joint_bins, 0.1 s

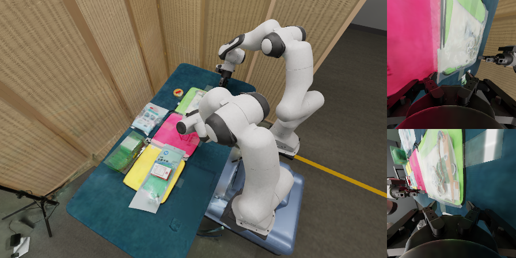R joints -33 36 2 -109 34 108 -98, 481 -403 53, -11 70 -70, -4 -71 -70, 79. L joints -18 29 -10 -126 -85 140 -2, 448 -110 49, -6 -75 -66, 15 -66 74, 78. Camera 149 535 1051, 28 -46 -84, -85 -52 0

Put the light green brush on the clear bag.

130 123 126 125 125 133 129 238 127 123 129 125 137 132 119 236
